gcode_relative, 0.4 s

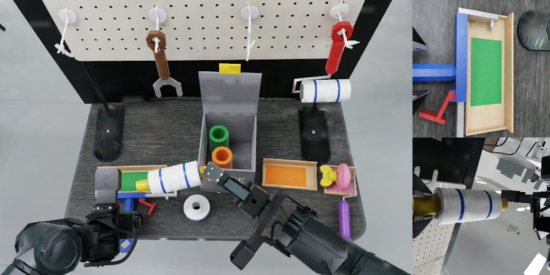R 458 26 220, 49 81 31, -50 -3 87, 22. L 427 246 22, 46 3 -89, 3 -100 -2, 52. Camera 145 -1 865, 52 5 -85, 1 -100 -5

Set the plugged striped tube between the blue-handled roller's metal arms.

T1 G91 G1 X0.0 Y0.0 Z0.0 A0.0 B0.0 C0.0 S0.0
T2 G91 G1 X0.8 Y0.6 Z-1.4 A0.1 B0.0 C0.0 S0.0
